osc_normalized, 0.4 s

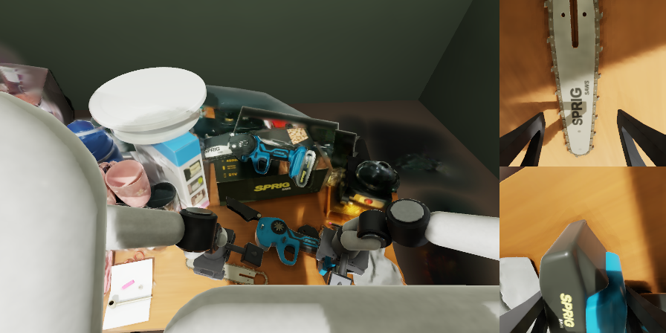R 317 -149 52, 0 0 -100, 38 92 0, 57. L 319 141 44, -1 0 -100, -97 23 1, 63. Base. Camera 63 61 655, 70 0 -72, 0 -100 0

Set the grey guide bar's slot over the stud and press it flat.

[0.000, 0.000, 0.000, 0.000, 0.000, 0.000, -0.04, 0.001, -0.008, -0.172, -0.002, -0.004, -0.004, -0.46, 0.000, 0.000, 0.000]
